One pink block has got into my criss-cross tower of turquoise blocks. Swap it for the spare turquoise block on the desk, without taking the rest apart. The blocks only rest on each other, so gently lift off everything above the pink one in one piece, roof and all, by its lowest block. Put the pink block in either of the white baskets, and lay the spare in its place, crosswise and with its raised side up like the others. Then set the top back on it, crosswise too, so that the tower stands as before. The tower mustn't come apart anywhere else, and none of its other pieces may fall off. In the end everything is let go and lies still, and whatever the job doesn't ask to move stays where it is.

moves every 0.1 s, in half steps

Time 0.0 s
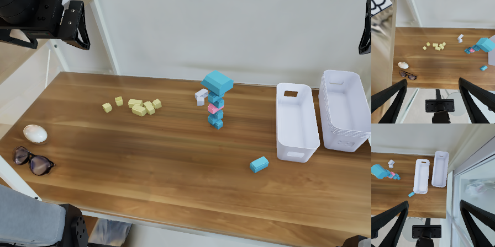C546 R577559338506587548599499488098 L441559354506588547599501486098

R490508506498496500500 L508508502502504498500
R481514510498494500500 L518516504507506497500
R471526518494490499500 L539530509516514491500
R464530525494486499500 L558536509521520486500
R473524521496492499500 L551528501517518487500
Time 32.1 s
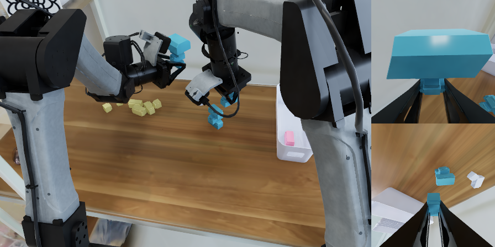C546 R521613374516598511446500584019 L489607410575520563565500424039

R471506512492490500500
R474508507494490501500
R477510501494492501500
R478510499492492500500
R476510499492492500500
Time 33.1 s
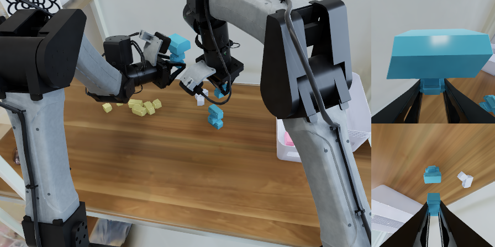C546 R517611380515598510444500583019 L489607410575520563565500424039

R485516486494494501500
R485516486494494501500
R485516486494494499500
R487514487494494499500
R492514490494496499500
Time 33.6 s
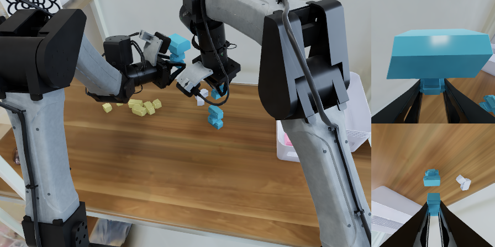C546 R515611379515598510442500582019 L489607410575520563565500424039

R499514494
R503512495
R503506497
hold
hold
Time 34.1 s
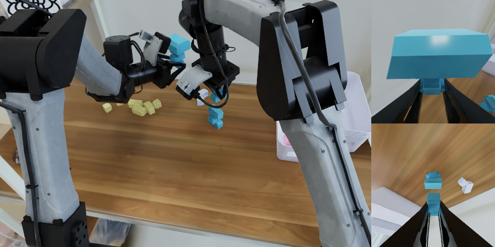C546 R515613378515599508442503581019 L489607410575520563565500424039

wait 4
R498502500
R494506499504502501500
R489512495508502500500
R481514492512500501500
R485494493514502501500
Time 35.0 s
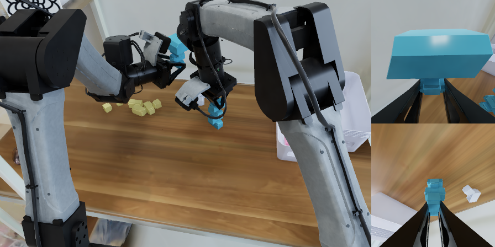C546 R514620376516598506441505580019 L489607410575520563565500424039

R492476498512502501500
R498478502510504502500
R499482504508504502500
R499486504506504501500
R500492502506504501500
R499494504506504501500
R500498502504504499500
R500500500
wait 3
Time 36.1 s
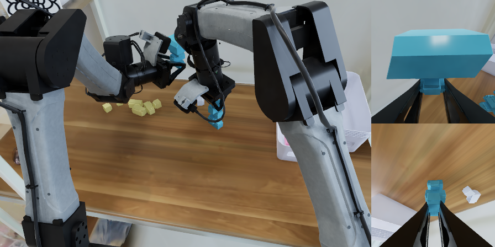C546 R513621376517598508441504580019 L489607410575520563565500424039

hold
hold
hold
R500500500500500500522
R500500500498500500522
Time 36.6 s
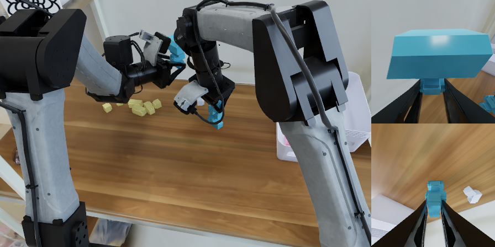C546 R513621375518598508442504581034 L489607410575520563565500424039

R499496504500500500512
R498494508
R498496508
R498494508
R496488507503500503500
R499482506503500503500
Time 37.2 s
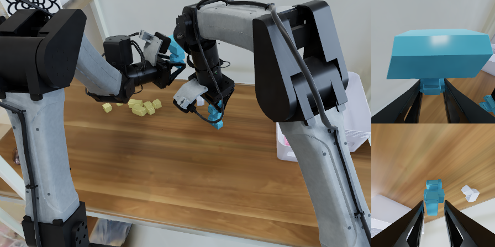C546 R513620376517598509442503581040 L489607410575520563565500424039

R499472504505500503500 L503500497
R499458504509500506500 L506500491
R498438498507500506500 L514500481
R499418494507500504500 L523502470
R509412479509500506500 L532502456
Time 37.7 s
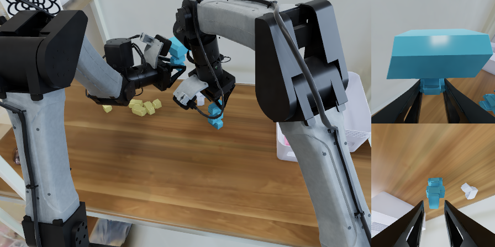C546 R513616376517598509442503581040 L490609408574521564565500424039

R518422465509500506500 L543494446
R533436442 L545482442
R542454429502500502500 L543478442
R549468427498500500500 L543480442
R549470427 L541486444
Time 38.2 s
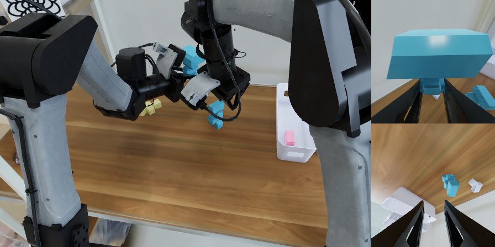C546 R519608363517598509442503581040 L499610397575522562564500423039

R550472429 L541488444
R552470430500498500500 L539488443
R541476454 L525486460
R532482466 L525484462
R529488470 L525484462
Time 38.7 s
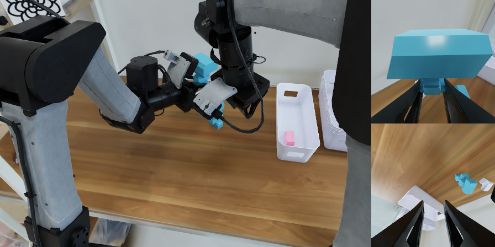C546 R526604353518598508442504581040 L506610389575522563564501423039

R524490473 L525484462
R518486483 L522488466
R514490491 L517488469
R514492493 L517490467
R514492493 L514488472
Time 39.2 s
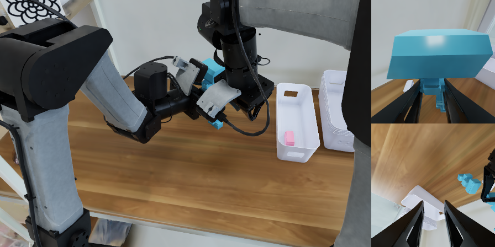C546 R527604351518598508442504581040 L511611383574522563564501423039

R514492493 L511488478
R510492494 L509490477
R505494497 L511490478
L511492478
L508494483
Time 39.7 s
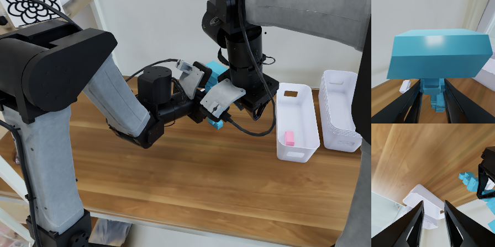C546 R529603350518598509441503581040 L513611381574522563565501424039

L503498484
L501500486
L503502486
L503502486
L503502486
L503502486
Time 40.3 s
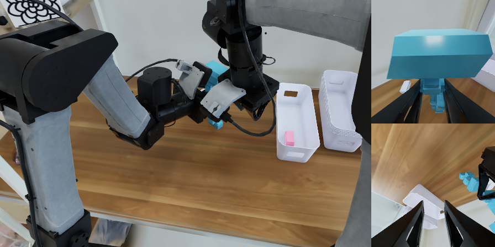C546 R529603350518598509441503581040 L513611380574521564565502424039

L503502486
L502500490
L501496494
L500494498
L500494498
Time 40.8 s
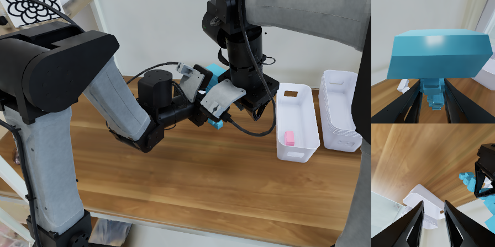C546 R529603350518598509441503581040 L513612379574522563565500424039

L500492500
L500492500
L502494500
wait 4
L500502500
L502504498502500500500
L503510495504500499500
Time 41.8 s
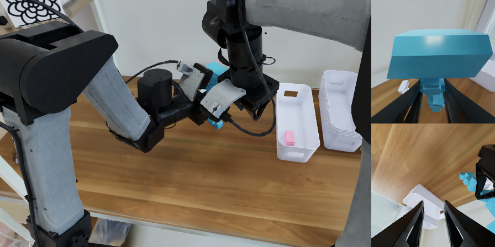C546 R529603350517598509441503581040 L513610379575519564565502424039

L504518491504500499500
L502536492
L499552496490498506500
L497548497490498506500
L497542497490500506500
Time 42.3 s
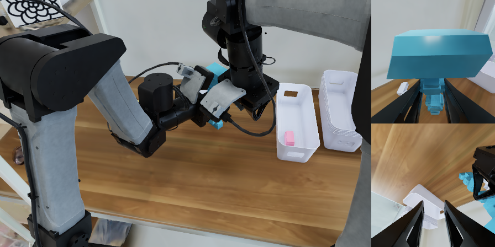C546 R529603350517598509441503581040 L514610378575516565565503424039

L497540497490500506500
L497540497490500506500
L497540497490500506500
L497540495490500506500
L497538495490500506500
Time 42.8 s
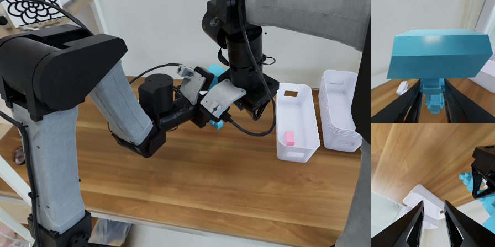C546 R529603350517598509441503581040 L514611378575517565565503424039

L497538497490500506500
L497538497491500504500
L497536497493500505500
L497526497495500505500
L498510498
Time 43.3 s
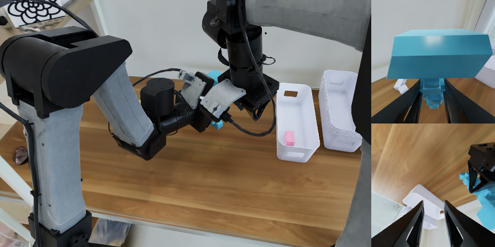C546 R529603350517598509441503581040 L514615378574521564565501424039

hold
hold
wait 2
L500502500500500500540
L500502500500500500540
L500502500500500500522
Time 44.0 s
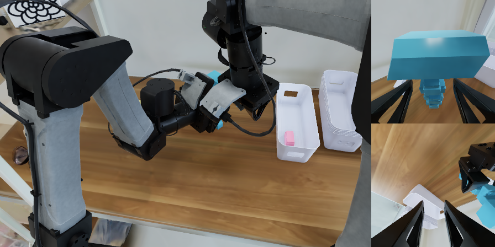C546 R529603350517598509441503581040 L514616378574521564565501424078

hold
hold
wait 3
L491498494
L483496486
L467490472
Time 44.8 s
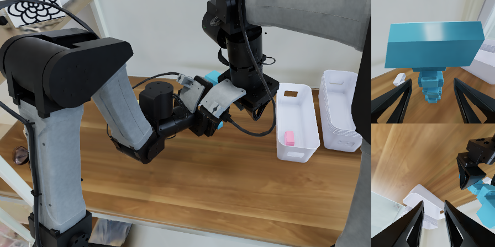C546 R529603350517598509441503581040 L512618375574523563565500424080

L458476466
L468462479507500495500
L473454482509502496500
L476458480507504495500
L474460480507504497500
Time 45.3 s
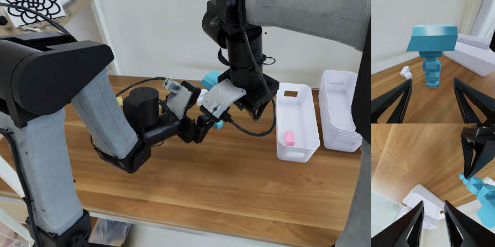C546 R529603350517598509441503581040 L505616370573523565566500425080

L479466483505504497500
L483470484505504497500
L488474489505504497500
L488476489505504497500
L488476489504504499500
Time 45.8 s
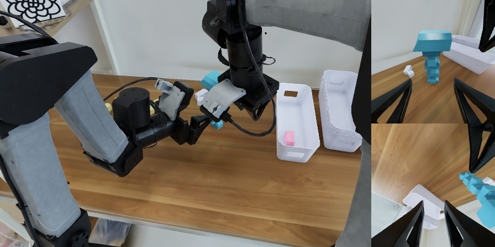C546 R529603350517598509441503581040 L502614367573523565566500425080

L488476489
L488472489505504497500
L492476492505504497500
L495480495505504497500
L498482498505504497500
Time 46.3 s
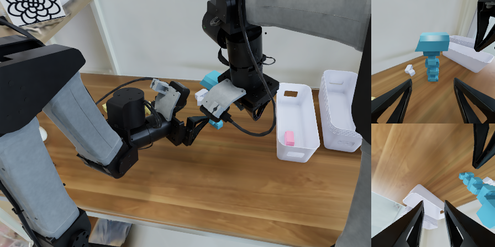C546 R529603350517598509441503581040 L500612365573523564566500425080

L498482498
L498482500
L500482500
L500484500
L500490500
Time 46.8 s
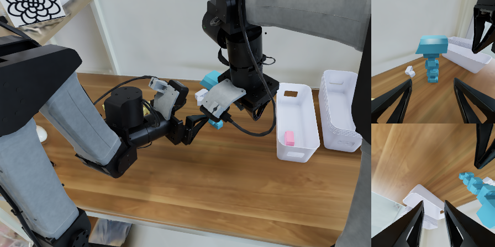C546 R529603350517598509441503581040 L500611365574521564565501424080

L500494500
hold
hold
hold
hold
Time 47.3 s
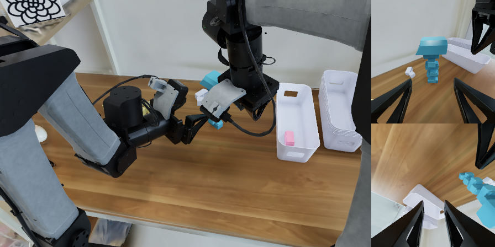C546 R529603350517598509441503581040 L500610365574521563565501424080

hold
hold
hold
hold
hold
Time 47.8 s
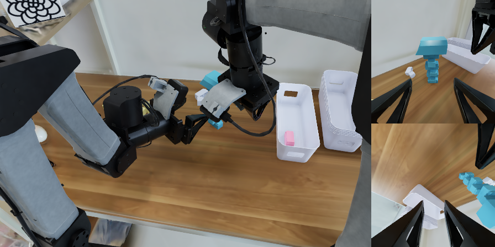C546 R529603350517598509441503581040 L500610365574521563565501424080

hold
hold
hold
hold
hold
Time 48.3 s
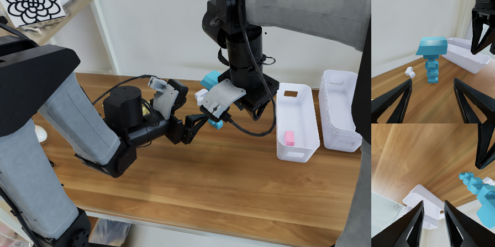C546 R529603350517598509441503581040 L500610365574521563565501424080

done
